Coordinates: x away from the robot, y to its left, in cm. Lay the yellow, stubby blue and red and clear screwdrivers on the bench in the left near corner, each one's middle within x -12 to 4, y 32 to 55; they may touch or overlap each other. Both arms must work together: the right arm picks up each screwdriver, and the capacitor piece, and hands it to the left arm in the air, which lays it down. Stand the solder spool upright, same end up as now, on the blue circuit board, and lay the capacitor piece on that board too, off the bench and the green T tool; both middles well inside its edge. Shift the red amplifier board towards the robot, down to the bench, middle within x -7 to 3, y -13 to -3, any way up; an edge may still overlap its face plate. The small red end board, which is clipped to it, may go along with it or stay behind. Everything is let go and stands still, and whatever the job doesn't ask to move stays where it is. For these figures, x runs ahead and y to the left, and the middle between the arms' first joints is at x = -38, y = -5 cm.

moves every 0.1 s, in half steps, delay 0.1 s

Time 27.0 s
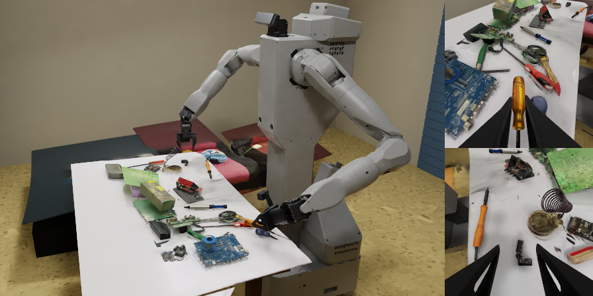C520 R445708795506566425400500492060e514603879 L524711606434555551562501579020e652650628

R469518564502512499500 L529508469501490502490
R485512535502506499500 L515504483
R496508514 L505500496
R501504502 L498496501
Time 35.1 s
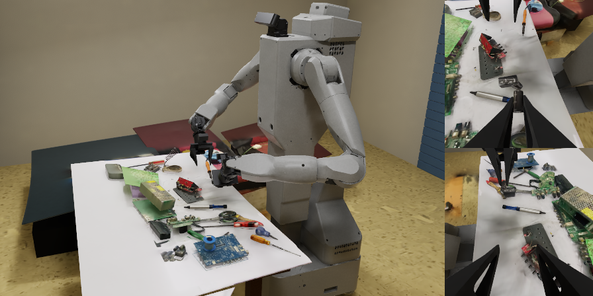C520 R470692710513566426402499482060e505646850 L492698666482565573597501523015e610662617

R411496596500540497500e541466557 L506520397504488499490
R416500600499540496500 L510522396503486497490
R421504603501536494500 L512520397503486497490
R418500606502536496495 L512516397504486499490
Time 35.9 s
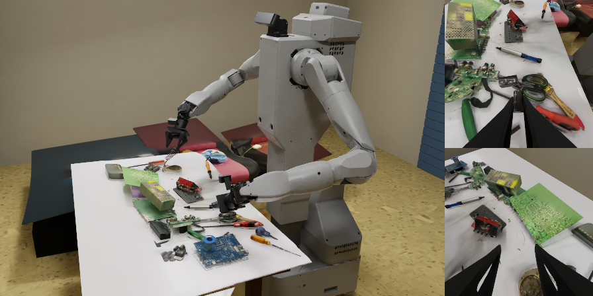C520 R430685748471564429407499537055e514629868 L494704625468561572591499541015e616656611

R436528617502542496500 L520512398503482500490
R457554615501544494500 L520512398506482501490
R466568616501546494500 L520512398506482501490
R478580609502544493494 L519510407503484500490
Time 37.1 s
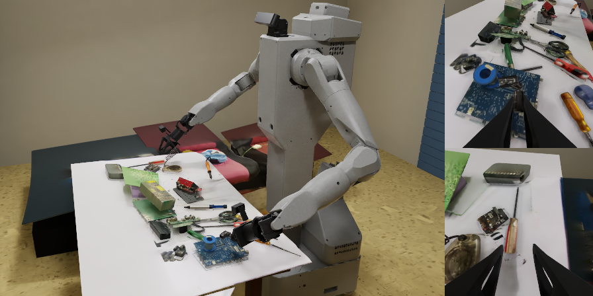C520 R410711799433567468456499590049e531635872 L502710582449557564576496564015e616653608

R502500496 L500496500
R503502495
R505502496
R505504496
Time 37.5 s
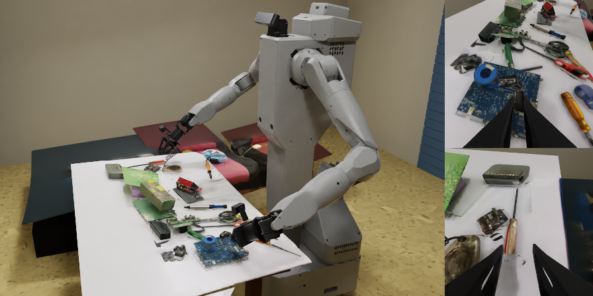C520 R410711799433567468456499590049e532635872 L502710582449557564577496564015e616653608

R503502497
hold
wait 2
R499512493500502500500 L499512498
R497524484500506500500 L500526497
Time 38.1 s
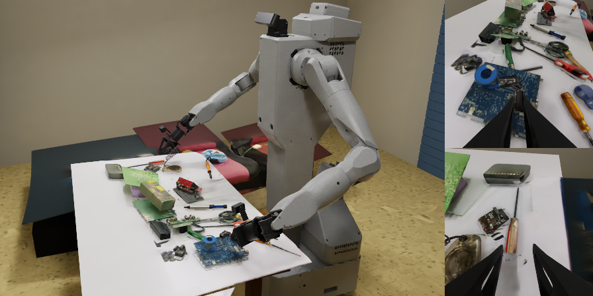C520 R411711798433567468456500590049e532636871 L502710582448556565577497564015e616653608

R493538475500510500500 L500536497
R490544472500510500500 L501544502
R485540479500506500500 L499542506
R480534485 L498534504
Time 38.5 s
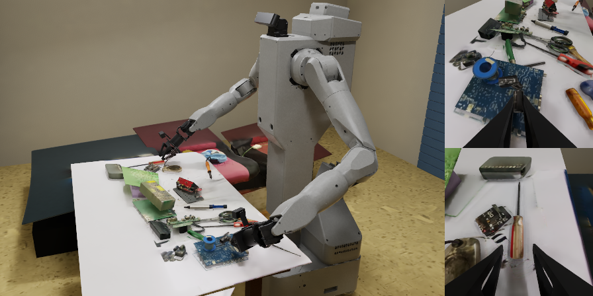C520 R410719794432567471461501592049e532643866 L502715581448556564577497564015e614654609

R478526495 L497524500
R480518498 L497520500
R487506500500502500465 L498512501499500498520
R492500499500502500465 L500508503499500498520
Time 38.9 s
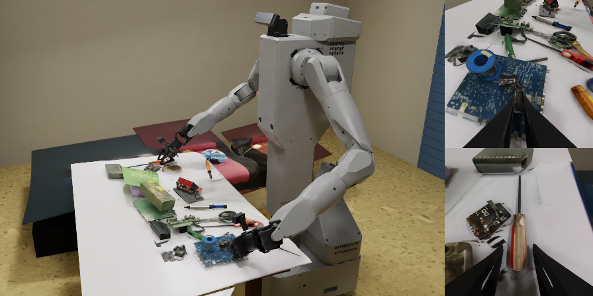C520 R408724793432567472462500593042e531648862 L502719581448556564577497564016e612656610

R497500500501500502478 L500506503500500500516
R497498500501500502487 L501506502
R498500501500500500487 L501506502
R498500501500500500487 L498506501
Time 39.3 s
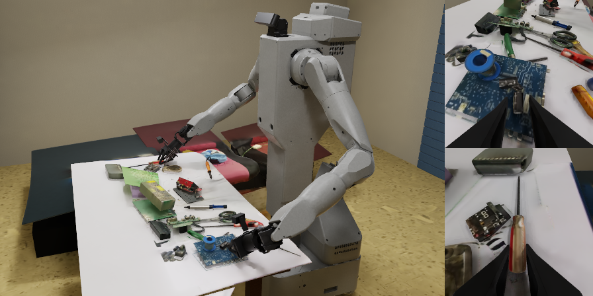C520 R407724792431567472462501593027e531649861 L502719581448556565577497564034e612656610

L498504501
R504486505 L503488497
R512470505 L508470494
R519460508 L509464492
R520456515 L510462487
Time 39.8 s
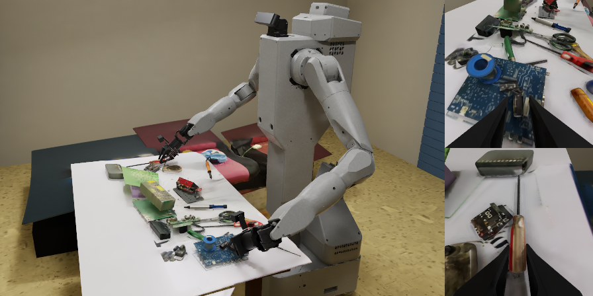C520 R409721792431567471462501593027e532647863 L502716582448556565577498564034e613655610

R516452500503494500490 L507472502499502498500
R512448483503488500490e501474520 L502476519499504498500
R502432455500478500490e486476514 L493476539499508498500
R491416438497470503490 L489478550499510498500
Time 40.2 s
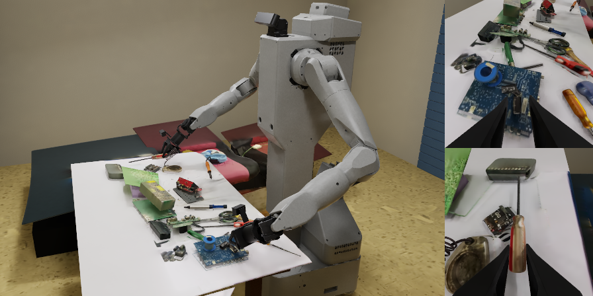C520 R412713791434568468458501591027e532641867 L502710582450557565578498562034e616653608

R491408422500464503490 L485474564497514500500
R487402415501462507490 L484476575496516498500
R510416396499456506490 L483474589496516498500
R531434387499454506490 L480468596496516498500
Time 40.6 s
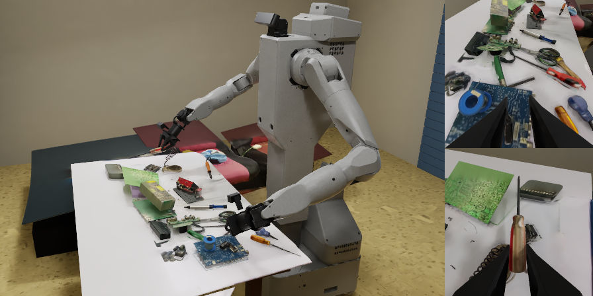C520 R413698775444567452436501577027e525637868 L499705596456558568583498555034e617653608

R559464382500456503490e473510483 L483464602496516498506
R568476385498458501490e481522477 L483462599496516498506
R581490385497458500490 L487458598494514499505
R588496384497458500490 L487458598494514499500
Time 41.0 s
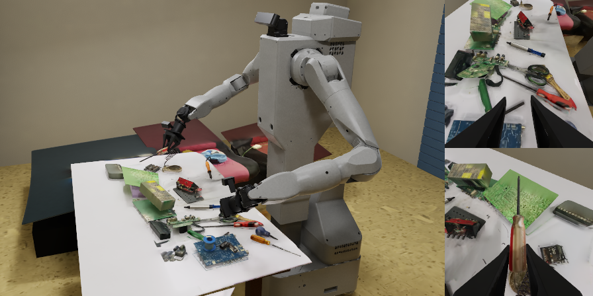C520 R425693753461567437415500553027e519638865 L496699616465561571589498546039e618653609

R589496391497460503490 L490458601496512501500
R588494392497458503490 L493464602496512501500
R592494394497458503490 L498470602496510501500e498502501
R587492395498460504490e479540452 L502474607494508499500e500504503
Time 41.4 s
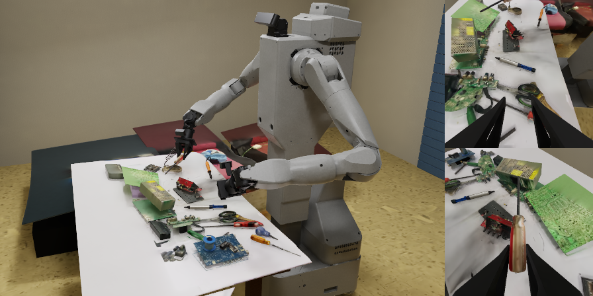C520 R446696732482568429403501526027e516643859 L495692636471563572592499538040e618653609

R593496396497458503490e480544447 L508486607494506499506
R597498395496458501490 L508490605496504501506
R597498397496458501490 L503496601
R594494400496460501490 L496500596497502500500
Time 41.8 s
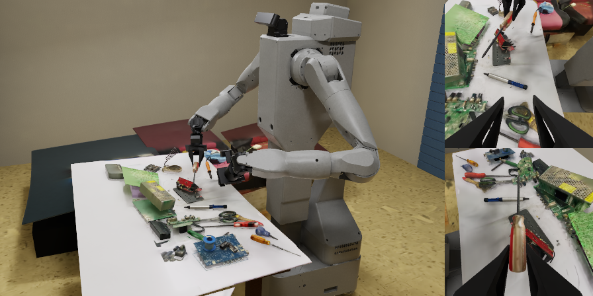C520 R466698713504568427400501496027e512650850 L496689657474566570594500535045e618656612

R579490410496464501490 L488502580
R568492422497468503490 L479498566
R547494438497476503490 L478496549
R539496450497480503490e489524455 L480498539
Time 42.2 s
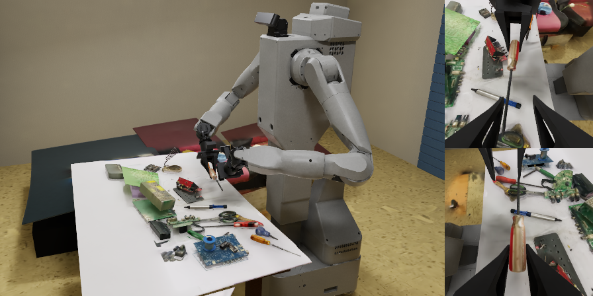C520 R484699697522567430404502472027e507656839 L494691672475567570594499534046e615661616

R520496471498490501490 L489498522
R507496486 L494498508
R502496499
hold
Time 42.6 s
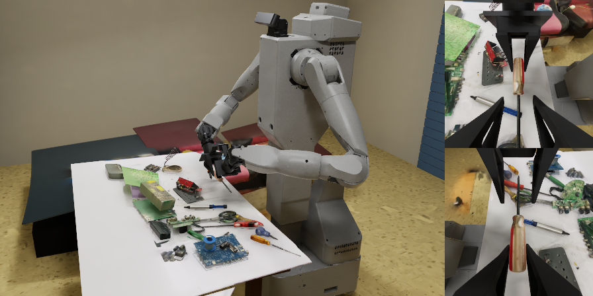C520 R488698692526567430406500465027e505659833 L493691677475567570594500534046e613663619

hold
hold
hold
hold
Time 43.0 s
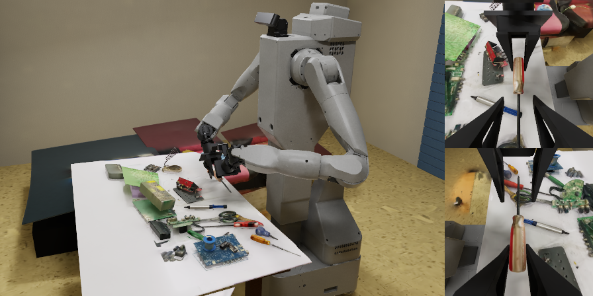C520 R487698692526567430406500465027e505659834 L492690677475567570594500534046e612663619

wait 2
L498512510
L492524522
L489530534
L489532540
L486522537
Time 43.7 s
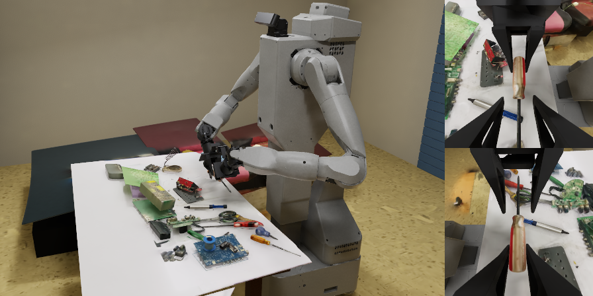C520 R487698692526567430406500465027e505659834 L491695681474567569594500534046e611665621

L487516531
L487508526
L491506520
L495502512503500500467
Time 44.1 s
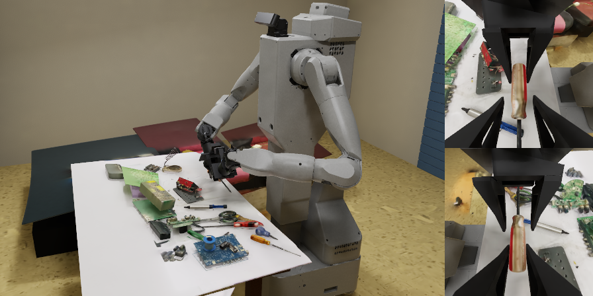C520 R487698692526567430406500465027e505659834 L489698686474567570594500534046e609668624

L498500504503500500467
L500500503500500500480
L501502502500500500488
L501500502500500500488
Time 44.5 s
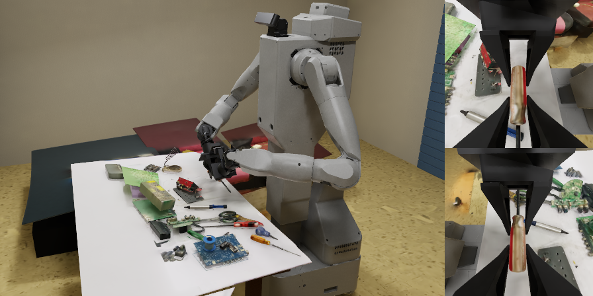C520 R487698692526567430406500466027e505659834 L489698687474567570594500534026e608669625

L501500502500500500488
R500500500500500500521
R500500503500500500521
R496496514500500500517 L508500478
R489492527 L517500458
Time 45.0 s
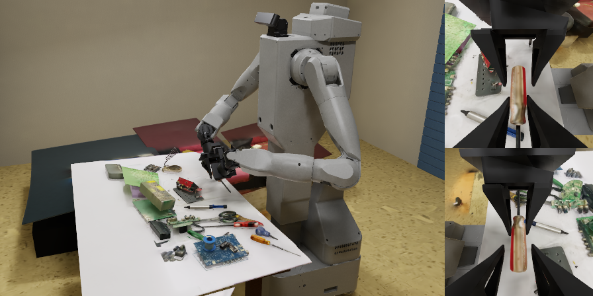C520 R487698692526567430406500466045e505658834 L488698687474567570594501535026e609668625

R482490541 L523504427500496500490
R481490546 L531510408499494498490
R477500542504494502500 L536518393500486497490
R475508536508488504500 L536524383500482497490
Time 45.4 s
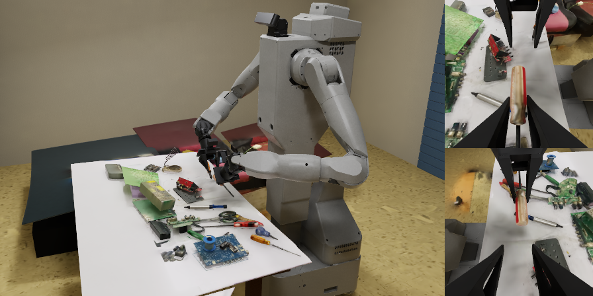C520 R484695699526567431406500465046e504654839 L491698672470566569592502538026e615664620

R462514526512484505500 L538528379500480497490
R451514519512484508500 L542530378502480496490
R443516518514482511500 L545526378503480497490
R441516520516480513500 L548526375500480497490
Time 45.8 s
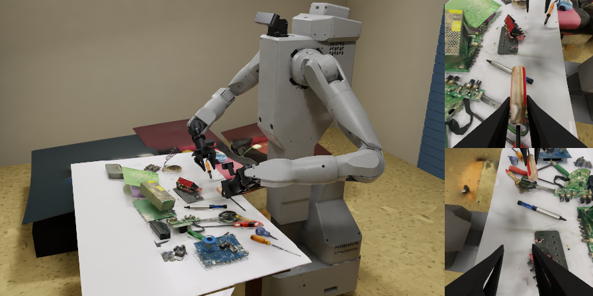C520 R479698705533573440411502454046e499650839 L497701647461566564586501551026e626657616

R437516521517478515500 L554526376500480497490
R431512520518478516500 L555524378500480497490
R429508517520478518500 L562526383500478497490
R429504514521480519500 L567526386500476497490
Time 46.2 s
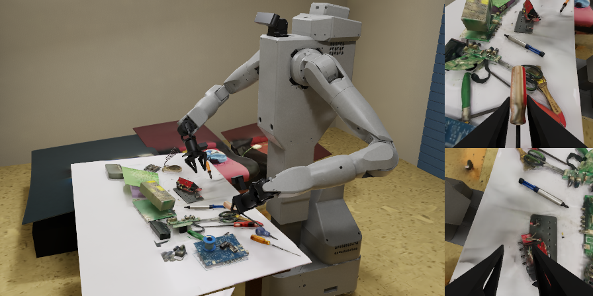C520 R468702711534583456420502440046e490645835 L506705621451566557577501564026e636650615

R428500510521482522505 L572526392502476496490
R430496506521482522505 L574528395502476496490
R437494502516484520500 L567524409502480499490
R440494500514486520500e473490467 L559520421502482499490
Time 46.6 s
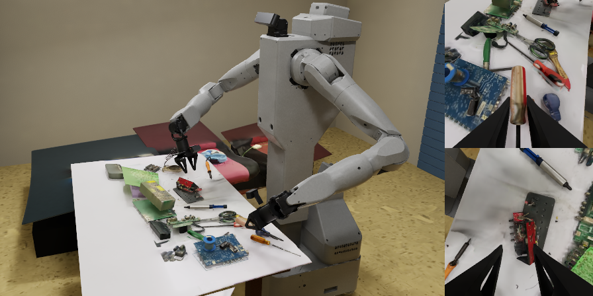C520 R455704715527593474428501431050e482641829 L519709598444567548566501575026e645646616

R453496500513490515500 L547518444502484499490
R465500498510492512500 L537512457502488499490
R483502498506494508500 L519504476501494502490
R491498495 L506500492
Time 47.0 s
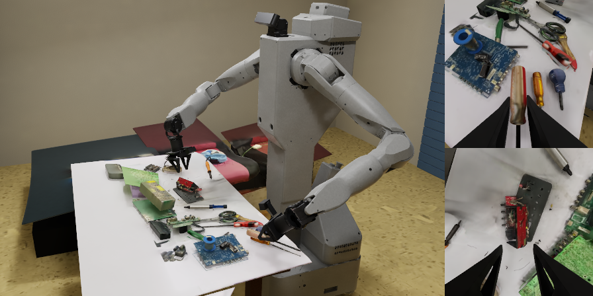C520 R447703716519597483433500426050e478639825 L528713587440568543558500582026e649644618

R497498497 L498498501
L498496504
L498496504
L497498503
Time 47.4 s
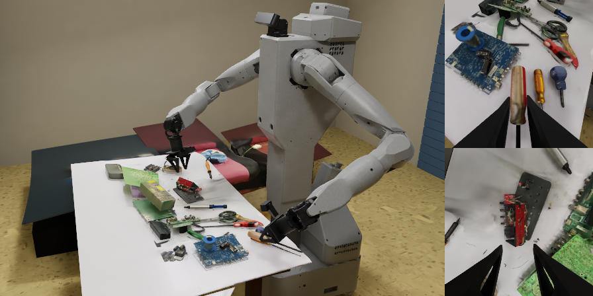C520 R446703716518597484433500426050e478639824 L529713586440568542557500582026e650644618

L498498501
hold
hold
hold
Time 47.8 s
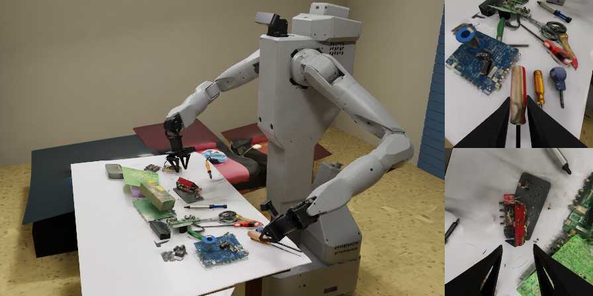C520 R446703715518597484433500425050e478639824 L528713586439567542557500582026e649644619

hold
R503520495 L500512500
R505538491500498500500 L500526500
R510556487499496498500 L499536498
R515566487 L502544499
R513562494 L502538496
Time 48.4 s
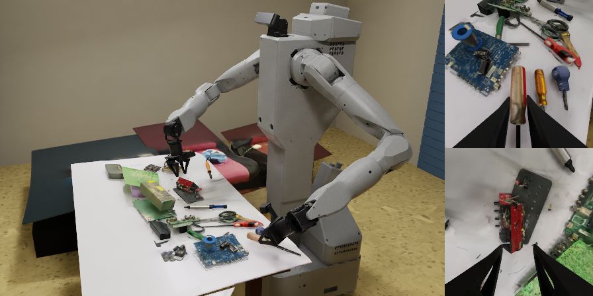C520 R446709713518597483434499425050e478641821 L528717587439566543558500582026e648646619

R512554498 L499530496
R507538499 L499522498
R504530499 L499518498
R504516499500498500466 L502512499499500498520
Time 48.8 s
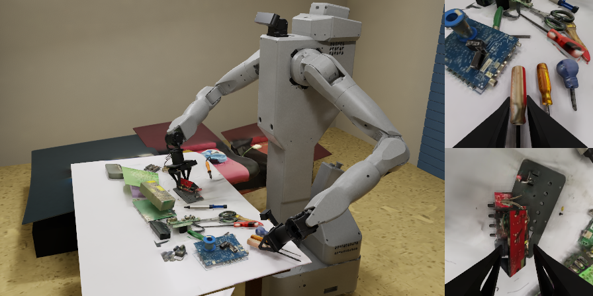C520 R448719713518597484435500424050e480645819 L528722587439566543557500582026e646648620

R502508499500498500466 L500506497499500498520
R504504499500498500479 L502506499499500498515
R503502500500500500487 L502506499
R503502500500500500487 L502506499
